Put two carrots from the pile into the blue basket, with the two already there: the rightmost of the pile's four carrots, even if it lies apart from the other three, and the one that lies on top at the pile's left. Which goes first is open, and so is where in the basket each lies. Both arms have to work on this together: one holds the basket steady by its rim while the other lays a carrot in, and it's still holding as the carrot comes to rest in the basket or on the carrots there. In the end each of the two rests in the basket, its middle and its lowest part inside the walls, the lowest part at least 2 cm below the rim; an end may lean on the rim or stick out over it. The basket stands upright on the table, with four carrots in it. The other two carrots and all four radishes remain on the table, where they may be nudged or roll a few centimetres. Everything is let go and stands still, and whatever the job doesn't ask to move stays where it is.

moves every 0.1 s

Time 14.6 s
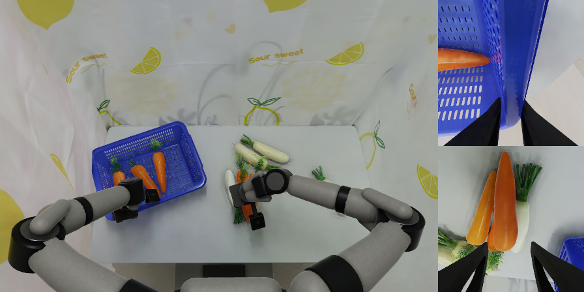C567 R519776322494598518404499473048e593685281 L420779306471594480537491408021e415666270

R503507503
R503506503
R502506503
R503506503
R503506503
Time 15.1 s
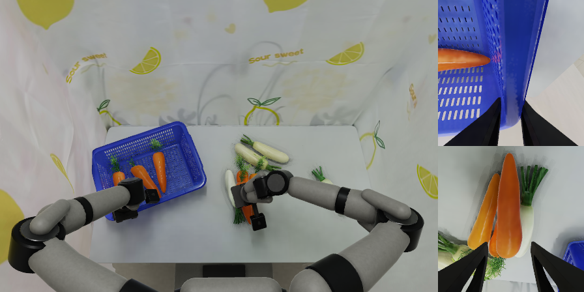C567 R521779322494598518404499473048e593687281 L420779306471594480537491408021e415666270

R501504503
R501502503
R501500503
R500500503
R500500503
R500500503
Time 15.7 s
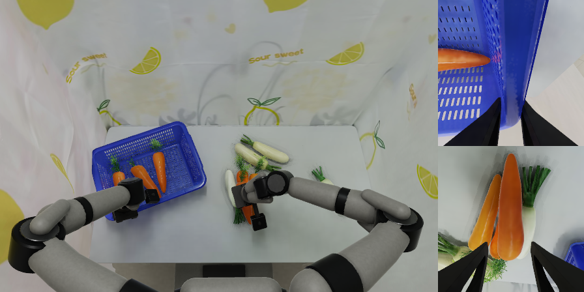C567 R521780323494598518404499473048e593688281 L420779306471594480537491408021e415666270

R500500502
hold
hold
R499510503501501499500
R497521506501502499500
R497526504
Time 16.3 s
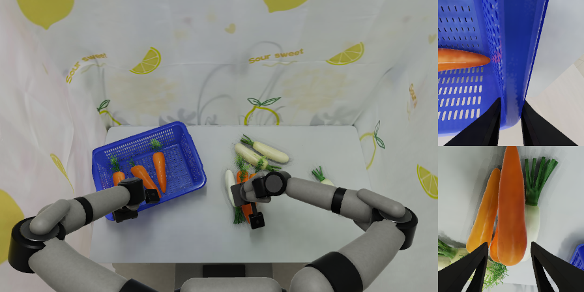C567 R521784325495598520403500475048e592690282 L420779306471594480537491408021e415666270

R497526501500501500500
R497520501
R498515500
R499507500499500500474
R499502500500500500474
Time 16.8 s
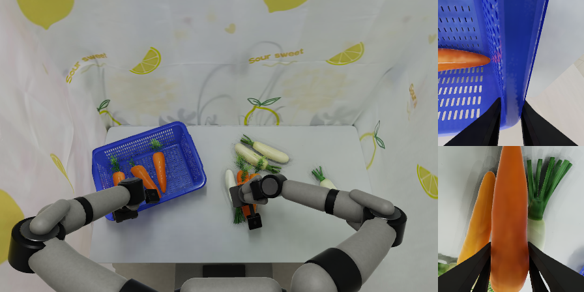C567 R520792326495598520403500476037e590696284 L420779306471594480537491408021e415666270

R500500499500500500484
R500500499500500500486
R500500499500500500486
R500500499500500500486
R500487499
R500474499
R499458501
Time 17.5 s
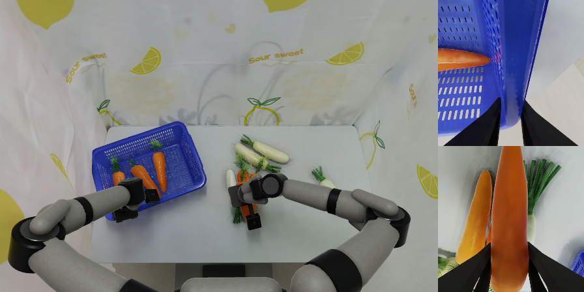C567 R519787325494598519403499476036e591693283 L420779306471594480537491408021e415666270

R503451502
R500447504
R498448504
R498469502
R500488501
